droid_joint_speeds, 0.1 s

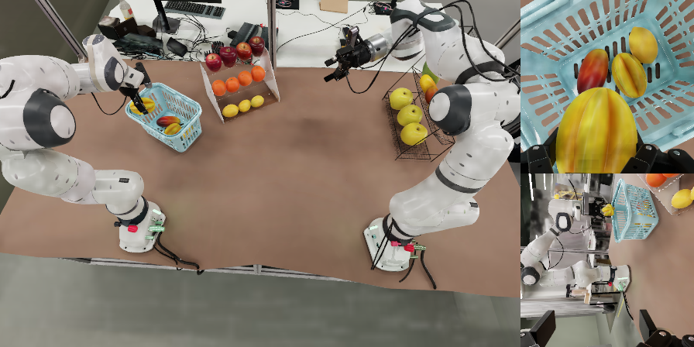R joints 1 18 5 -99 68 82 -35, 510 -203 407, -42 87 -25, 18 -20 -96, 89. L joints 4 -14 2 -145 -2 134 66, 450 578 213, 7 -4 -100, -84 -54 -3, 75. Camera -286 2 1112, 44 2 -90, 7 -100 1

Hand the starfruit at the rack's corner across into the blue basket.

[0.00, 0.00, 0.00, 0.00, 0.00, 0.00, 0.00, 0.00, -0.02, 0.32, -0.06, -0.06, 0.17, 0.39, -0.20, 0.61]
